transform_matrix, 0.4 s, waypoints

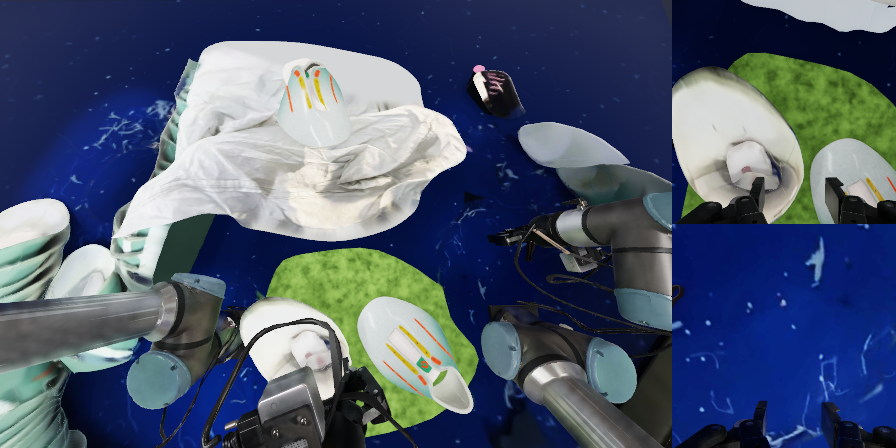R 299 -381 117, 1 0 -100, -29 96 0, 48. L 69 114 342, 0 0 -100, 33 -94 0, 54. Camera 250 104 663, 16 -1 -99, -1 -100 1
right matrix: -0.958 -0.287 0.011 0.299 -0.287 0.958 -0.001 -0.381 -0.011 -0.004 -1.000 0.117; gripper: 0.048
left matrix: 0.945 0.327 0.004 0.069 0.327 -0.945 -0.002 0.114 0.003 0.003 -1.000 0.342; gripper: 0.054

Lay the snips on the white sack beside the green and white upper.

right matrix: -0.930 0.367 0.003 0.294 0.367 0.930 -0.002 -0.592 -0.003 -0.001 -1.000 0.054
left matrix: 0.945 0.327 0.002 0.069 0.327 -0.945 -0.002 0.114 0.002 0.002 -1.000 0.342
